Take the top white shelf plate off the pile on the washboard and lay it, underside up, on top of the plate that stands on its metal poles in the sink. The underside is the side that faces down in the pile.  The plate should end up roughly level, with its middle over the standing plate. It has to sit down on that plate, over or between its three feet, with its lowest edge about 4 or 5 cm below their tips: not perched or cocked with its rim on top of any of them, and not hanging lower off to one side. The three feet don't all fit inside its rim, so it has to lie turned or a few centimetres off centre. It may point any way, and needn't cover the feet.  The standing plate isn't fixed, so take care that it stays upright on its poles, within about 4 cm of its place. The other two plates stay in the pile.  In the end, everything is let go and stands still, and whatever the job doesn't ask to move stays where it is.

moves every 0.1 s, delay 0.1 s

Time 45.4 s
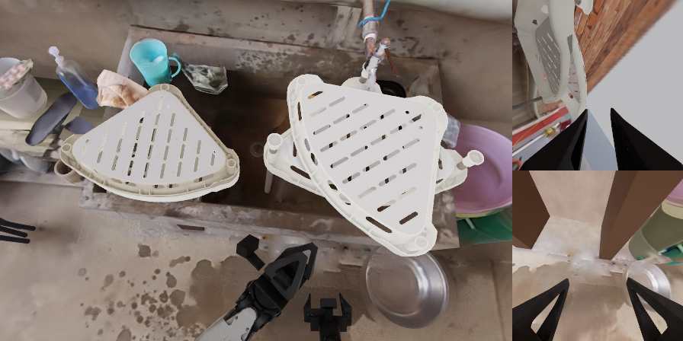C569 R558757245510562578599484500089e547725094 L525631265542422547444437445035e434704160 E500516

done
